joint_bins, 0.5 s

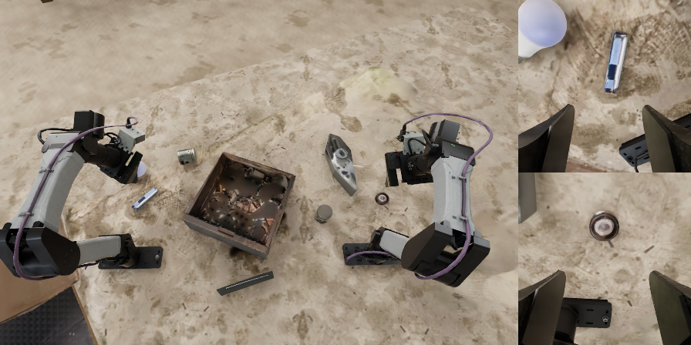R joints -23 66 59 -64 -9 -26, 198 -472 149, 34 2 -94, 8 -100 1, 76. L joints 2 72 66 -67 12 34, 233 392 168, 30 -19 -93, -56 -83 -1, 62. Camera -157 -30 919, 46 0 -89, -1 -100 -1

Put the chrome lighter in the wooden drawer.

128 127 128 128 128 128 223 126 129 118 132 130 136 179
